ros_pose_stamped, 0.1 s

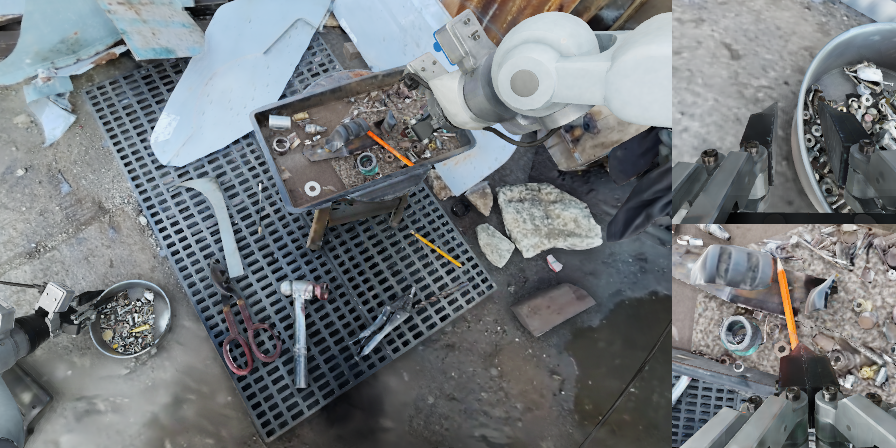R 535 -16 387, 29 19 -94, 62 -79 3, 0. L 363 534 9, 52 -47 -71, -52 -83 17, 26. Camera 160 192 1006, 34 -14 -93, -5 -99 13
right_pose: {position: {x: 0.5351, y: -0.0159, z: 0.3866}, orientation: {x: -0.930, y: -0.324, z: -0.169, w: 0.043}}
right_gripper: {position: 0.0000}
left_pose: {position: {x: 0.3634, y: 0.5336, z: 0.0095}, orientation: {x: 0.898, y: -0.223, z: 0.334, w: 0.181}}
left_gripper: {position: 0.0260}

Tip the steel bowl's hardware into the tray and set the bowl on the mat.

right_pose: {position: {x: 0.5354, y: -0.0155, z: 0.3862}, orientation: {x: -0.929, y: -0.325, z: -0.169, w: 0.045}}
left_pose: {position: {x: 0.3631, y: 0.5336, z: 0.0095}, orientation: {x: 0.898, y: -0.224, z: 0.335, w: 0.180}}
left_gripper: {position: 0.0258}
